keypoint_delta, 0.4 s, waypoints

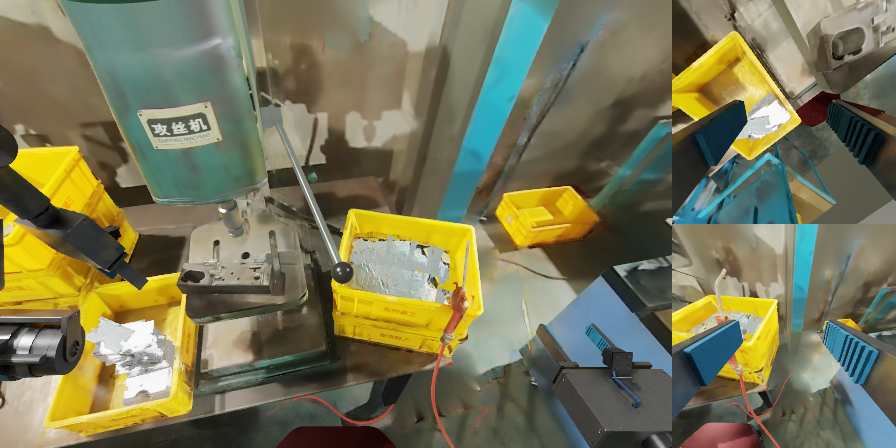R 387 519 213, -1 33 94, 100 1 1, 74. L -398 517 324, 22 98 -1, 89 -21 -40, 74. Base. Camera 882, 0 75 66, 100 0 0

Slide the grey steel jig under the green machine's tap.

R500500500500500500500500500 L486514515525475474571492531 B500500500
